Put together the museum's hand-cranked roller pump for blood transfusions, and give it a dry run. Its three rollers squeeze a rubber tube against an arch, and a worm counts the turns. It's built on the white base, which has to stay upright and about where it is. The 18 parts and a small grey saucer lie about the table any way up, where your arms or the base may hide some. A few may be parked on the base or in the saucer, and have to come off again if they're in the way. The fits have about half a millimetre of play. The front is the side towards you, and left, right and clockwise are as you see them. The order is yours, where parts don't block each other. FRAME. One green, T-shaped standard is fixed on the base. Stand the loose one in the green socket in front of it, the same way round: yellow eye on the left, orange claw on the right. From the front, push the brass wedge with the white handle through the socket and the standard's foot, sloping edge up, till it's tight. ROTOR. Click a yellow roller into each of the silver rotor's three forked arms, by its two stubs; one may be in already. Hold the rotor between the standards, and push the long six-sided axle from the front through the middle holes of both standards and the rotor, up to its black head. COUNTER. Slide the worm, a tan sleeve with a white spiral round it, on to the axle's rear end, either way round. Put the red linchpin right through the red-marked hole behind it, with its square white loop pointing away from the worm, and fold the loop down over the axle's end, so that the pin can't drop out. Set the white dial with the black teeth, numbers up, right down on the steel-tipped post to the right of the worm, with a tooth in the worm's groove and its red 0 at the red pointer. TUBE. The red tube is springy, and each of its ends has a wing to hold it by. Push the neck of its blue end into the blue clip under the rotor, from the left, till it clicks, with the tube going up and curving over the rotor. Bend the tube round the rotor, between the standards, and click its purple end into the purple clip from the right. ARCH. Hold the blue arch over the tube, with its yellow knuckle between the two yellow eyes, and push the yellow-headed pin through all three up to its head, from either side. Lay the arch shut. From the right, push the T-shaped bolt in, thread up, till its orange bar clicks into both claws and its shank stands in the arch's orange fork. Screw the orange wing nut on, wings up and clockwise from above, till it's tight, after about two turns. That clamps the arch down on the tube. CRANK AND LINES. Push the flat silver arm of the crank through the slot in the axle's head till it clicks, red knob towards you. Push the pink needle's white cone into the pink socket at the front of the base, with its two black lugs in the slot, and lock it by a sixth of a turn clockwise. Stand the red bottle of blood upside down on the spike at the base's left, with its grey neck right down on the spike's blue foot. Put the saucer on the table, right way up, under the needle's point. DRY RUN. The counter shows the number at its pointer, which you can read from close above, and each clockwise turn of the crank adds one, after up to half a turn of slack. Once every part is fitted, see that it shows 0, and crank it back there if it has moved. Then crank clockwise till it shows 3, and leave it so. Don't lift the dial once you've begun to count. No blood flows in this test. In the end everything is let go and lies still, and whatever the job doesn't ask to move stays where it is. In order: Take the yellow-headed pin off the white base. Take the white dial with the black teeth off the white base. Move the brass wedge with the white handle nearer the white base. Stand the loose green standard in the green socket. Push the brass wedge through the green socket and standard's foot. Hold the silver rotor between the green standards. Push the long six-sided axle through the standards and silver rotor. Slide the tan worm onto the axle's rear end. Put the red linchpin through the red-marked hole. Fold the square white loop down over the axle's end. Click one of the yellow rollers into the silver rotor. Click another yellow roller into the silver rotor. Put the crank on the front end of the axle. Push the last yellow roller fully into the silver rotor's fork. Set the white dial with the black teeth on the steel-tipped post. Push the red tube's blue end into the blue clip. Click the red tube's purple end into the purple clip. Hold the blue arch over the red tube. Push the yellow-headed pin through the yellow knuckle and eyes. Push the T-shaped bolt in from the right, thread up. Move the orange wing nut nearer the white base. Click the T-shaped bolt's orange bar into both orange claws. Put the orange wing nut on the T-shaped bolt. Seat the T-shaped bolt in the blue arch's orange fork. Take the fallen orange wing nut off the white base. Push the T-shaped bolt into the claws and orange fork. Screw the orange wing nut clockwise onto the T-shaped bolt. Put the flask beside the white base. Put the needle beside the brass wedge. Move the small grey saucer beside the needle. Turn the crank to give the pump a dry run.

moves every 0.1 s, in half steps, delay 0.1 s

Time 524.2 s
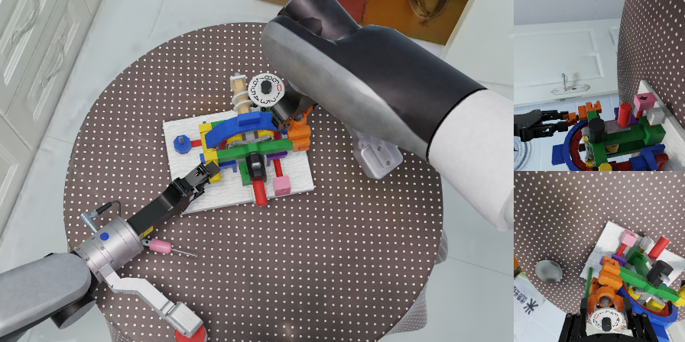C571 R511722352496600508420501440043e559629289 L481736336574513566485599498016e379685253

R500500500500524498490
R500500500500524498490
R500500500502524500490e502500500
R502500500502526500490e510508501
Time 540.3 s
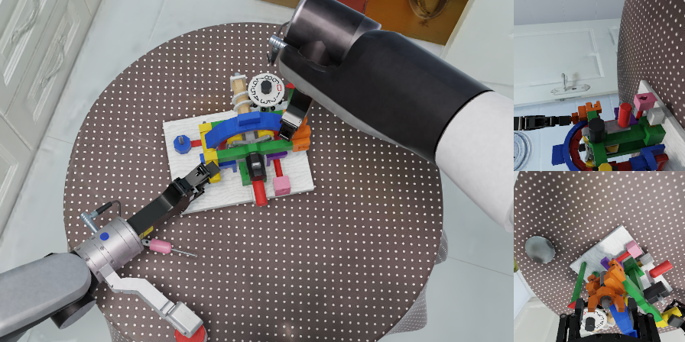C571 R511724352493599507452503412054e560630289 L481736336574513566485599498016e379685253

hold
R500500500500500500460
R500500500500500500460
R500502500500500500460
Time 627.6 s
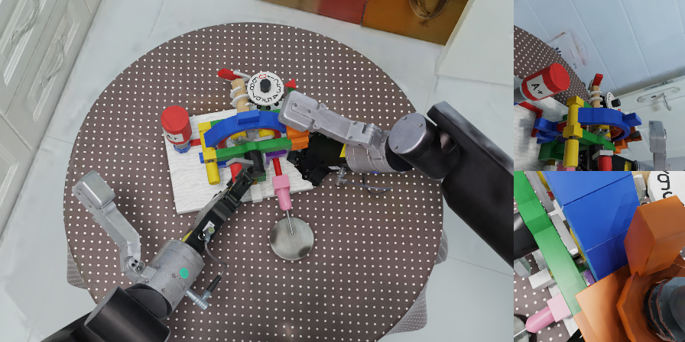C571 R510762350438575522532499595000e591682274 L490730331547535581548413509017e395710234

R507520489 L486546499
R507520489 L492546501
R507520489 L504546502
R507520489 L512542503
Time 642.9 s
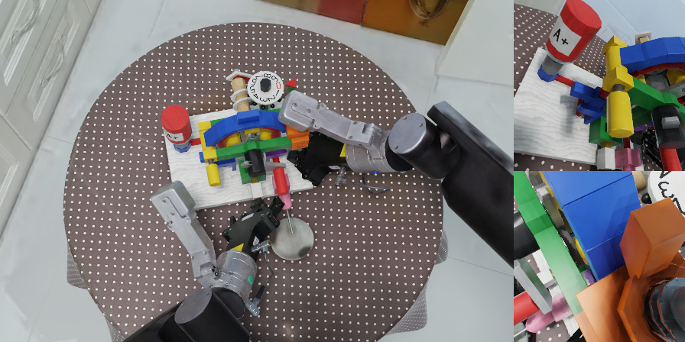C571 R510762350438575522532499595000e591682274 L498760332522558579578441522000e420722233

R507520487 L493496511
R507520487 L493496511
R507520487 L493494511
R507520487 L493494511
R507520487 L493494511
R507520487 L491494511
R507520487 L491494513
R507520487 L491494517
R507520487 L491494515
R507520487 L489494515
R507520487 L493492488
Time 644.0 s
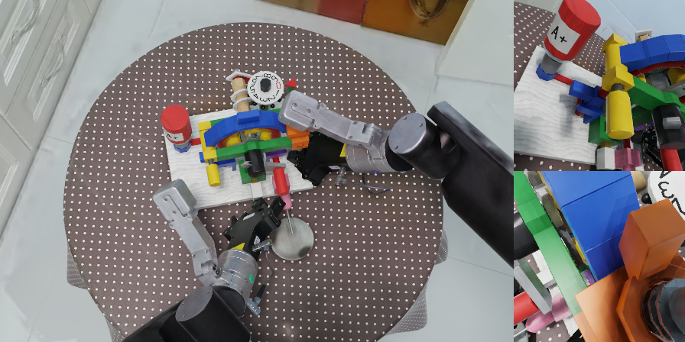C571 R510762350438575522532499595000e591682274 L498761332522558578578442522000e420722233

R507520487 L497490462
R507520487 L495478458510506497500
R507520487 L490472467518514493500
R507520487 L473460482523516490500
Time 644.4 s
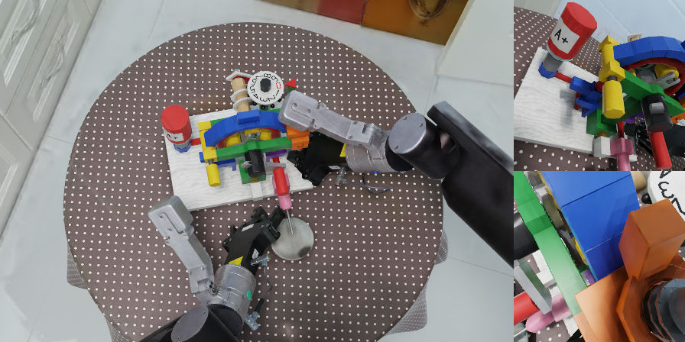C571 R510762350438575522532499595000e591682274 L498758327523555580578440519000e418721230

R507520487 L471458486525518490500
R507520487 L467456490527518490500
R507520487 L467456492527518490500
R507520487 L467456492525518490500
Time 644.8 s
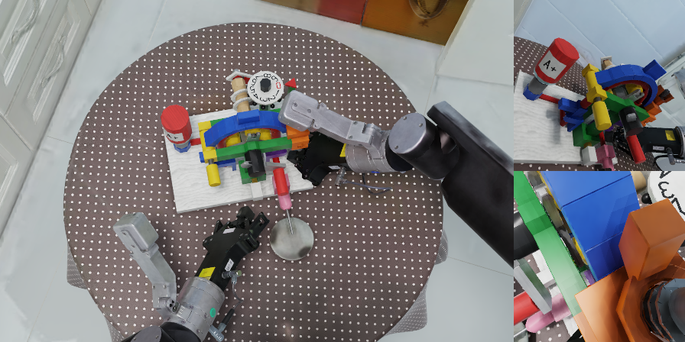C571 R510762350438575522532499595000e591682274 L493747325540533586572431493000e402715225

R507520487 L467454492525518490500
R507520487 L468458496525516490500e457468487
R507520487 L470464502524514492500e467474490
R507520487 L477484510512508497500
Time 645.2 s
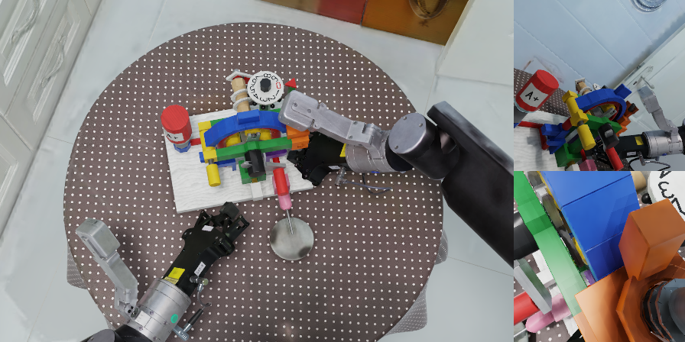C571 R510762350438575522532499595000e591682274 L487737324553513584564429471000e392708223

R507520487 L485498515
R507520487 L495500514
R507520487 L495498514
R507520487 L495498516
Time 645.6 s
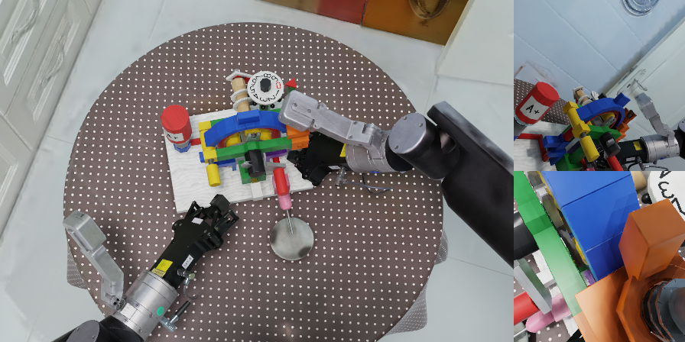C571 R510762350438575522532499595000e591682274 L485736326555510583563430467000e390706224

R507520487 L495498516
R507520487 L497498510
R507520487
R507520487
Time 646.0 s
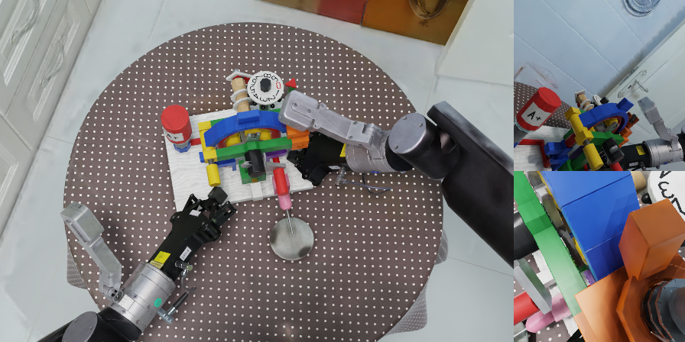C571 R510762350438575522532499595000e591682274 L484736329555510583563430467000e390707225

R507520487
R507520487
R507520487
R507520487
R507520487
R507520487
R507520487 L500500504
R507520487 L499500510
R507520487 L497500512
R507520487 L497500512
R507520487 L497500512
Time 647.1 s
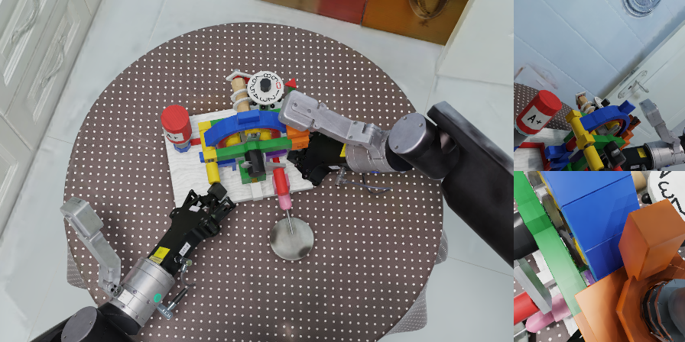C571 R510762350438575522532499595000e591682274 L484735330555510583563430467000e390707226

R507520487 L497500512
R507520487 L497500514
R507520487 L495500516
R507520487 L493500514
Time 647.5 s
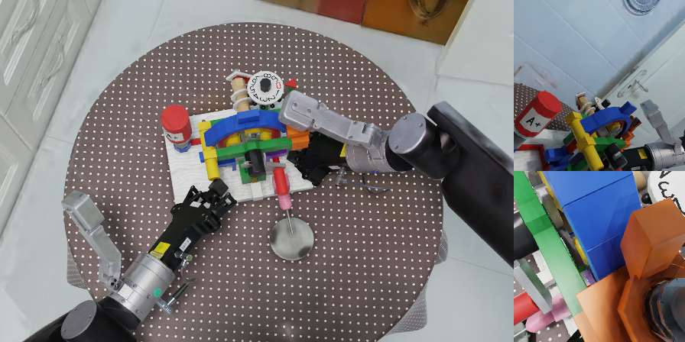C571 R510762350438575522533499595000e591682274 L484736332556510582562429466000e391707227

R507520487 L493498511
R507520487 L493498509
R507520487 L493498509
R507520487 L493498509
R507520487 L493498509
R507520487 L493498509
R507520487 L493498509
R507520487 L497498482502498500536
R507520487 L503498456502498500536
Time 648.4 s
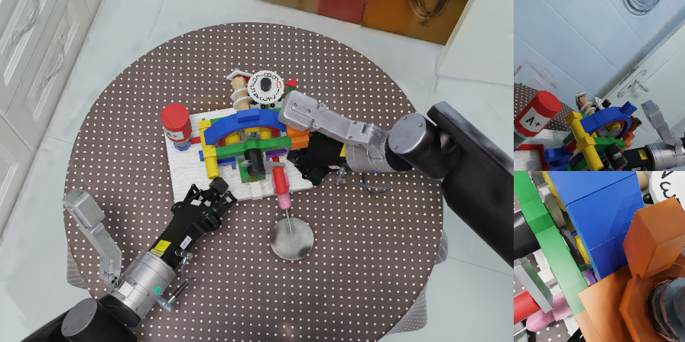C571 R510762350438575522533499595000e591682274 L484735332556510582562429466003e391707227

R507520487 L517504455490496497529
R507520487 L530510466481494491510
R507520487 L541504485475492486500
R507520487 L546508497469490484500
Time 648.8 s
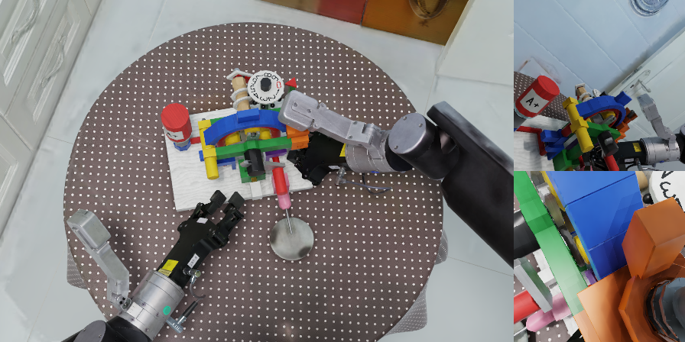C571 R510762350438575522533499595000e591682274 L487736326553515584561425475036e393708224

R507520487 L548500503469490484500
R507520487 L546498505469490484500
R507520487 L545500509473490486500
R507520487 L543502513477492487500
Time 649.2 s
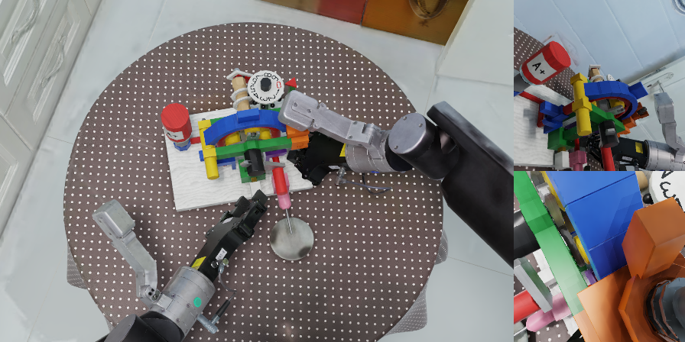C571 R510762350438575522533499595000e591682274 L496738326548529583554416498036e401714224

R507520487 L537506520485494491500
R507520487 L528508524492496495500e543520511
R507520487 L521510521494498498500
R507520487 L513508519
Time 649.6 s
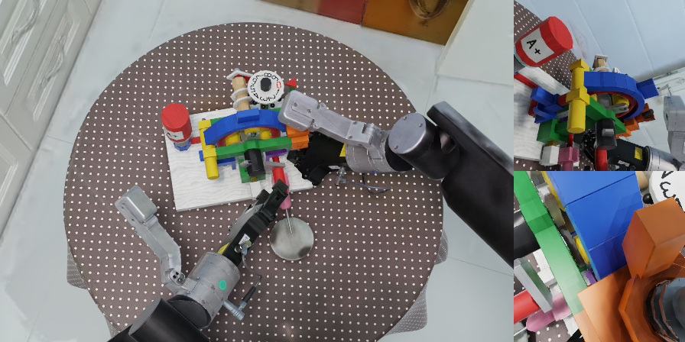C571 R510762350438575522533499595000e591682274 L503739330547535581549413509036e410719227

R507520487 L509506515
R507520487 L507508514
R507520487 L509506511
R507520487 L509506511
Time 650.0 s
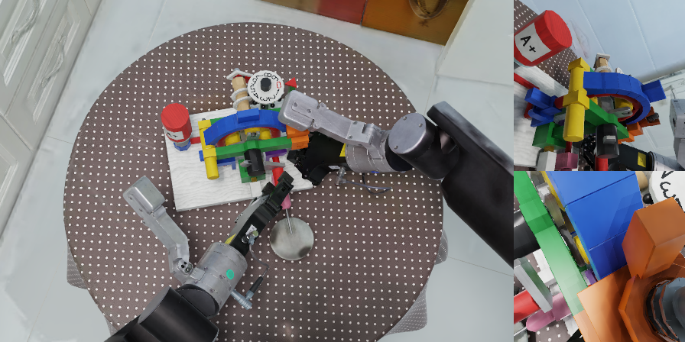C571 R510762350438575522533499595000e591682274 L504741333546535581549413510036e413720229

R507520487 L509506511
R507520487 L507506510
R507520487 L504502504500502500464
R507520487 L502500500500502500464
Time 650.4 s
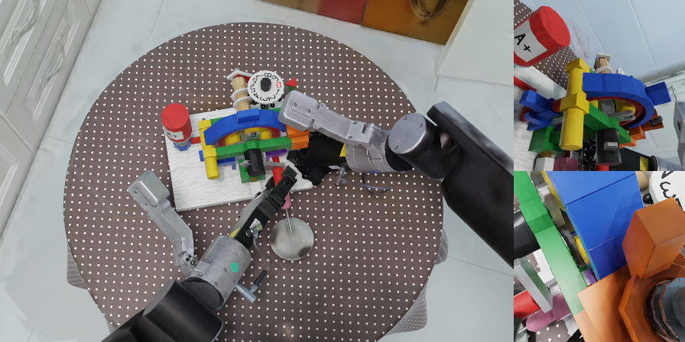C571 R510762350438575522533499595000e591682274 L506742335547535581549413510030e415720231

R507520487 L500500500500500500476
R507520487 L500500500500500500485
R507520487 L500500500500500500485
R507520487 L500500500500500500485
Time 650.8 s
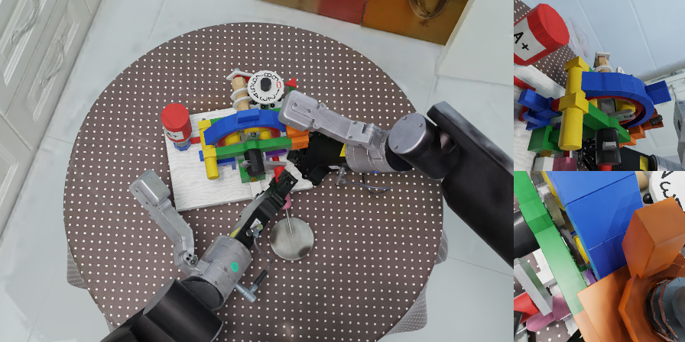C571 R510762350438575522533499595000e591682274 L506742335547535581549413509016e414720231

R507520487
R507520487
R507520487
R507520487
R507520487
R507520487
R507520487
R507520487
R507520487 L488512497
R507520487 L478526493
R507520487 L465530492
R507520487 L459526491
R507520487 L455514491
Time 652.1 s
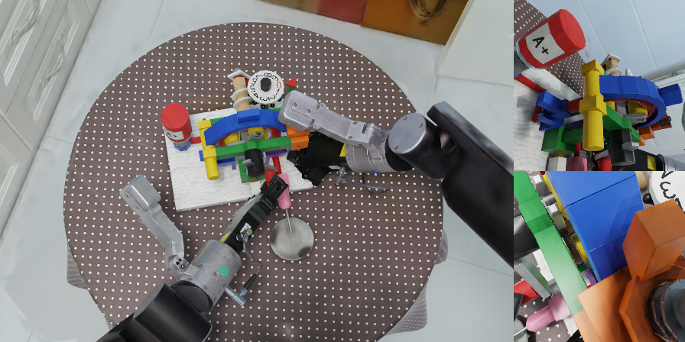C571 R510762350438575522533499595000e591682274 L502745334548535581549413509016e411719229

R507520487 L455504491
R507520487 L457494493
R507520487 L459486493
R507520487 L465476492
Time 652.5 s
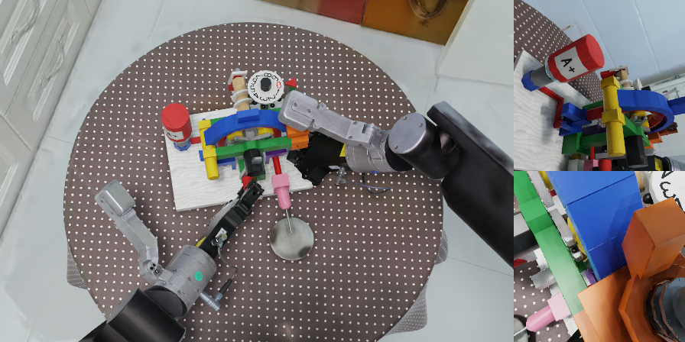C571 R510762350438575522533499595000e591682274 L494746333547536581549413510016e405717226

R507520487 L470470494
R507520487 L480462495
R507520487 L484460497e491494489
R507520487 L496458498e500500494
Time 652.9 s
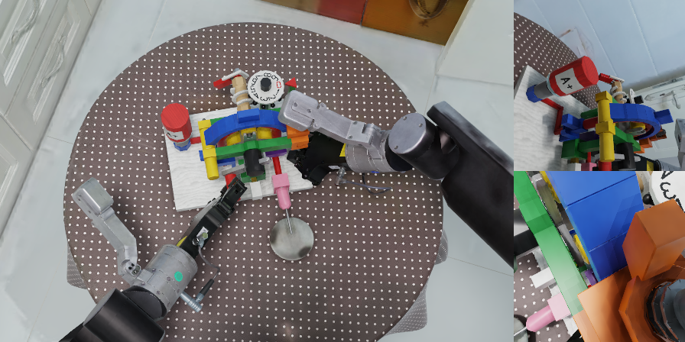C571 R510762350438575522533499595000e591682274 L488739332547536581549413510016e400714225

R507520487 L502458500
R507520487 L514458503
R507520487 L520458505
R507520487 L530462506
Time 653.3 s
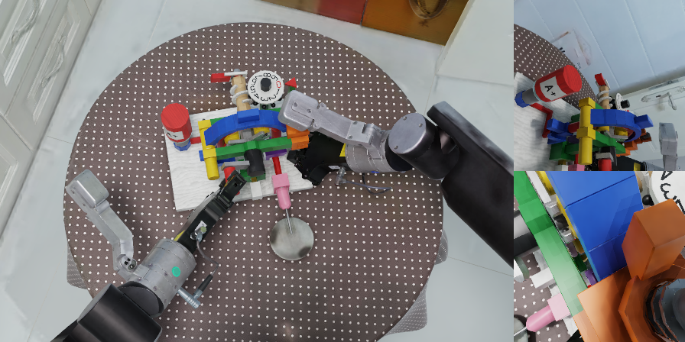C571 R510762350438575522533499595000e591682274 L489732332547536581549414510016e401714225

R507520487 L536468506
R507520487 L543478507
R507520487 L545488507
R507520487 L545500507
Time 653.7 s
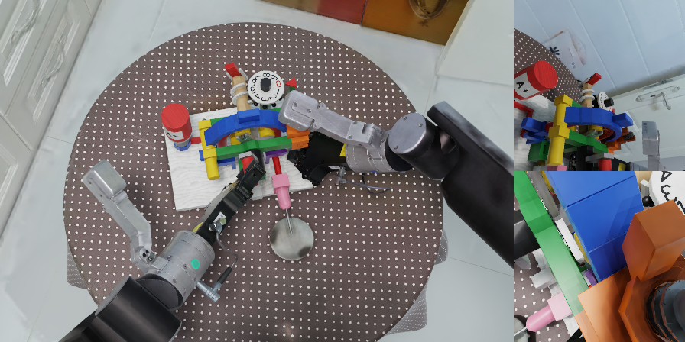C571 R510762350438575522533499595000e591682274 L496726333547536581549413510016e406717229

R507520487 L543506507
R507520487 L538518505
R507520487 L536524506
R507520487 L530532504
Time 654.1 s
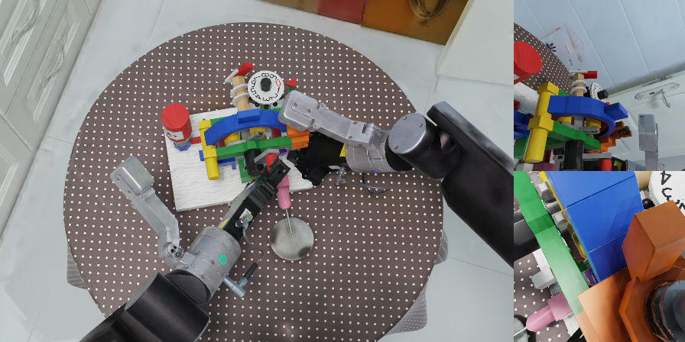C571 R510762350438575522533499595000e591682274 L502728335547535581549413509016e412719232

R507520487 L524536502
R507520487 L514540499e517506487
R507520487 L506544500e513504485
R507520487 L496546496
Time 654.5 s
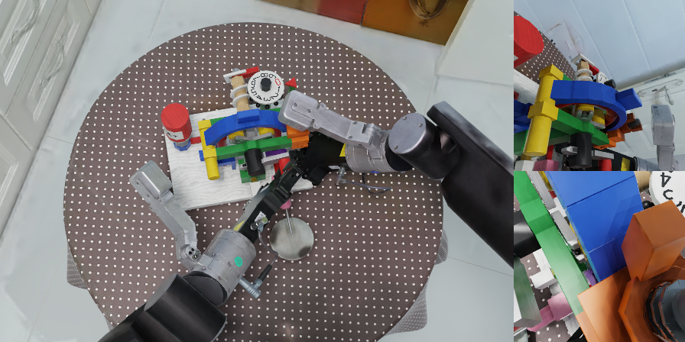C571 R510762350438575522533499595000e591682274 L507735336547535581549413509016e416721232

R507520487 L488544497
R507520487 L478540495
R507520487 L470538494
R507520487 L461532493
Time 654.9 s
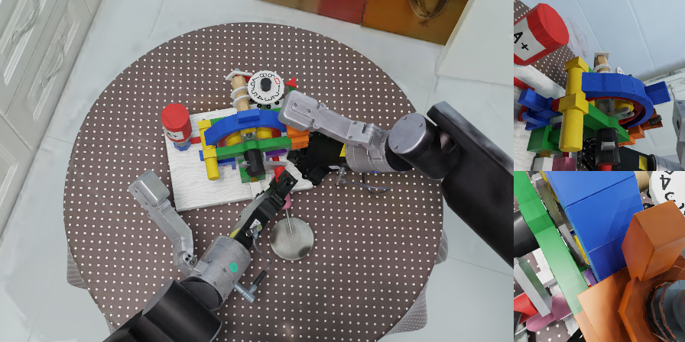C571 R510762350438575522533499595000e591682274 L505742335548535581548413509016e415720229

R507520487 L457526491
R507520487 L455514491
R507520487 L455504491
R507520487 L457494493
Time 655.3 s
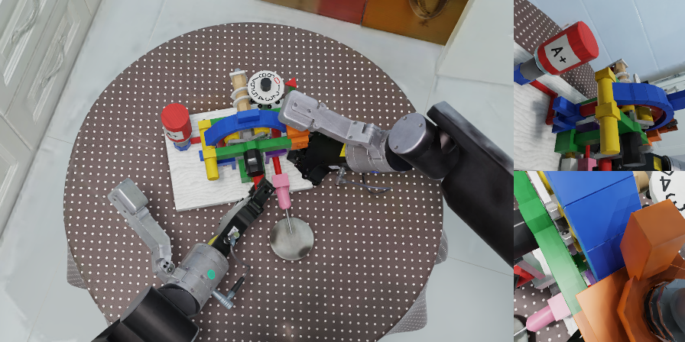C571 R510762350438575522533499595000e591682274 L497746334547535581549413509016e409718226

R507520487 L461486493
R507520487 L465476492
R507520487 L470470494
R507520487 L478464495e487492485
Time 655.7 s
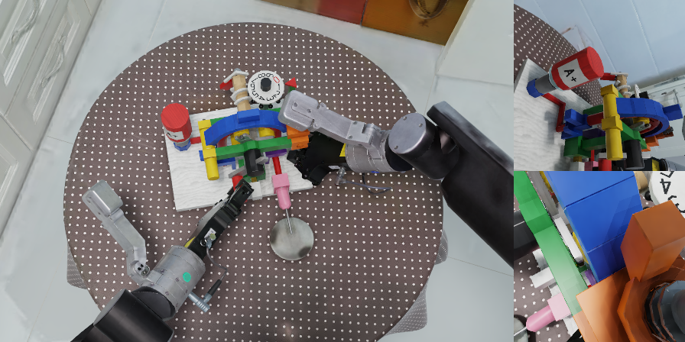C571 R510762350438575522533499595000e591682274 L490743332547535581549413510016e403715223

R507520487 L484460497e491494489
R507520487 L496458498
R507520487 L502458500
R507520487 L514458503
